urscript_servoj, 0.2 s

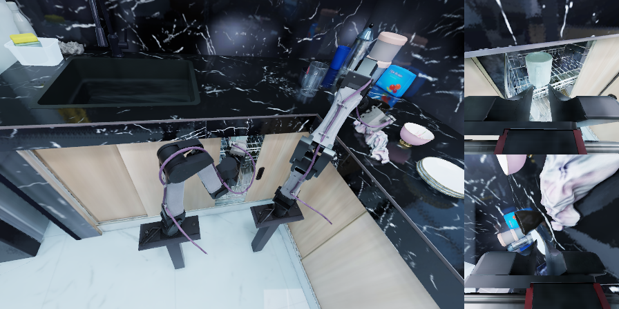R joints -49 78 112 -74 32 113, 163 -517 61, 2 -84 -55, -3 55 -84, 17. L joints -70 97 25 85 -46 11, 249 -79 -187, 91 -38 16, -39 -92 -1, 33. Camera -331 150 416, 65 -24 -72, -22 -97 11
servoj([-0.8617, 1.3683, 1.9594, -1.2957, 0.5615, 1.9754]) # right
rq_move(206) # right
servoj([-1.2217, 1.6903, 0.4387, 1.4895, -0.8061, 0.1837]) # left
rq_move(157) # left

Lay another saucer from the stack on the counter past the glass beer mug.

servoj([-0.9758, 1.3014, 1.9899, -1.3372, 0.4938, 1.9229]) # right
rq_move(209) # right
rq_move(155) # left
